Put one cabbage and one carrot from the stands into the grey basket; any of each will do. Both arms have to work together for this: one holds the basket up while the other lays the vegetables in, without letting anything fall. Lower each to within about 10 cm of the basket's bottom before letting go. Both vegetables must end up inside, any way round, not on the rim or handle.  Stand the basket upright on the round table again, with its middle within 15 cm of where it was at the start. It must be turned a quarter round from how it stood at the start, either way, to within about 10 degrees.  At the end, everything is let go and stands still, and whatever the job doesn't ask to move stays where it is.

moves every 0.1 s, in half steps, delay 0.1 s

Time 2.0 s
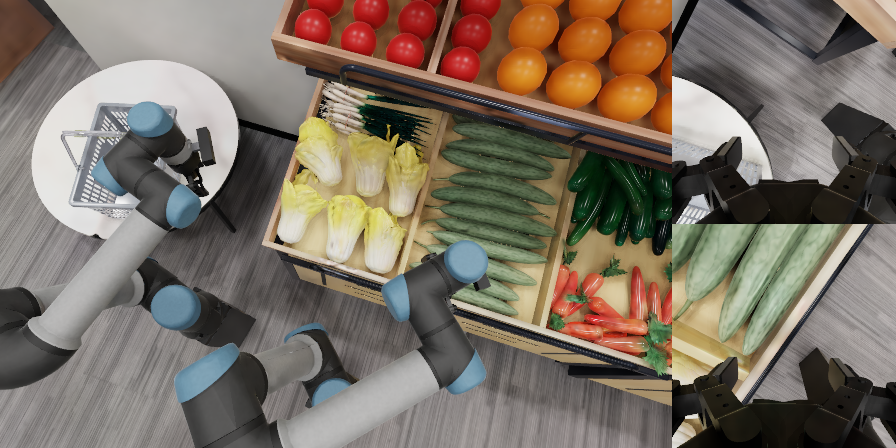C571 R563743289502600499527499404080 L410740364505600502525500403080

R529494493 L471492513
R531494494 L470492511500504497500
R531492494500502500500 L471490513
R531492494500504500500 L470492511500502497500
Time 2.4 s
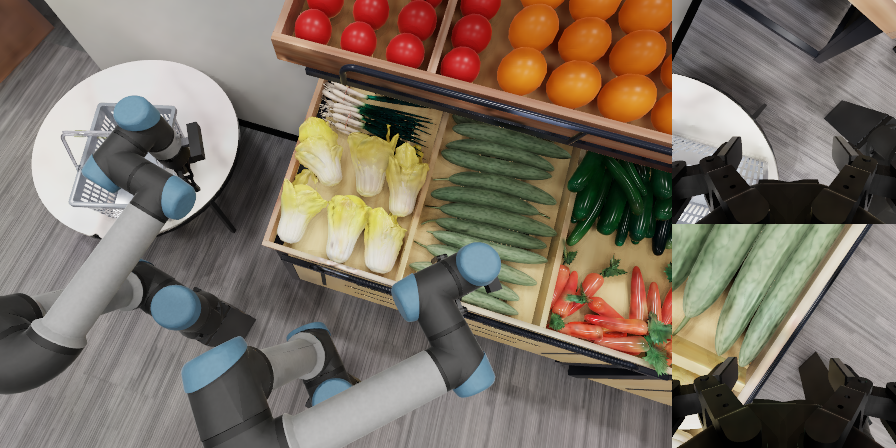C571 R569742288503600500525499403080 L405739366507600502523500403080

R529492496 L471490513500502497500
R519496495 L480496509
R519496495500502500495 L480496509498502499494
R522496495501504498495 L478496508498502499494
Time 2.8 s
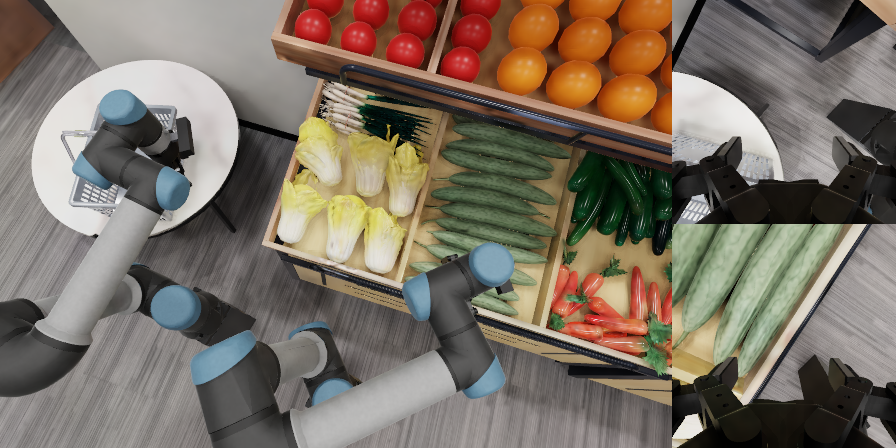C571 R573741287503600500523499403079 L401737368508600502522500403080

R531494494 L470494511500502497495
R531494494498504499500 L470494511
R531494494 L469494513500502497500
R531494494500504500500 L471492513
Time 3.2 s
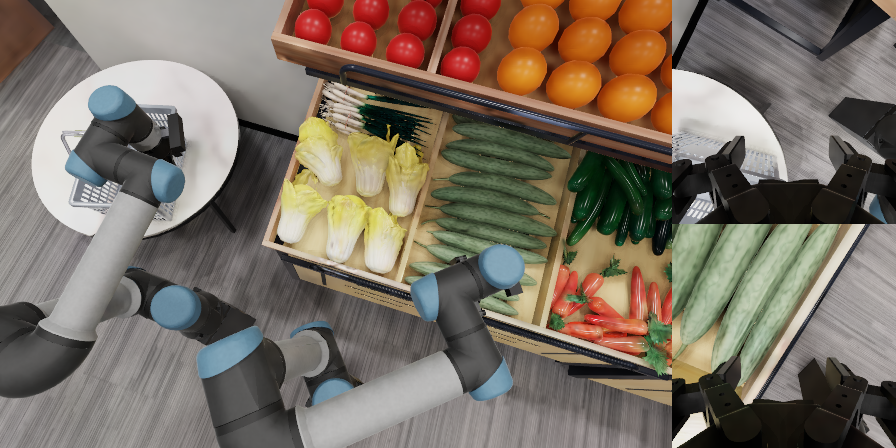C571 R578739286505600499521499402075 L396736371510599502521500402075

R531496494 L471492513500504497500
R529496493501504498500 L471494513
R531494494 L470494511500504497500
R531494494501504498500 L470496511
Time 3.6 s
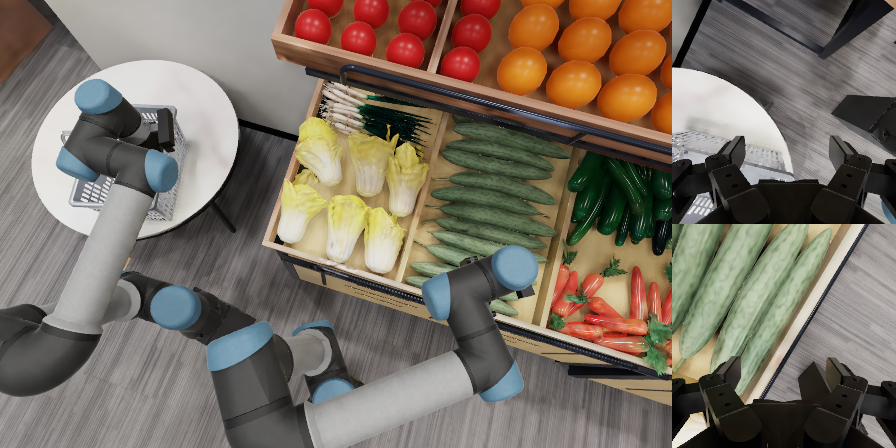C571 R584738285506600500519499402075 L391734373511599502519500402075

R534494494 L470496511500504497500
R531496494500504500500 L469496513
R532496493 L469496513498504496500
R531496494498504499500 L469496513
